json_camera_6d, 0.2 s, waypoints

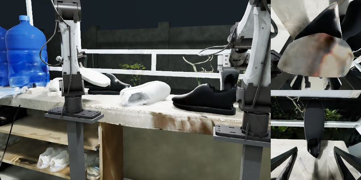R 444 -95 934, 29 34 89, 94 4 -33, 95. L -275 -95 1039, 34 92 21, 47 -36 81, 53. Camera 241, 0 -98 -18
{"right": {"position": [0.444, -0.095, 0.934], "rotation": [0.149, -0.938, 0.312, 0.944, 0.041, -0.328], "gripper": 0.095}, "left": {"position": [-0.275, -0.095, 1.039], "rotation": [-0.815, 0.177, 0.551, 0.470, -0.355, 0.808], "gripper": 0.053}}

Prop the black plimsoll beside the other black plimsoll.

{"right": {"position": [0.444, -0.095, 0.934], "rotation": [0.149, -0.938, 0.312, 0.944, 0.041, -0.328], "gripper": 0.095}, "left": {"position": [-0.275, -0.099, 1.040], "rotation": [-0.816, 0.166, 0.554, 0.470, -0.369, 0.802], "gripper": 0.011}}
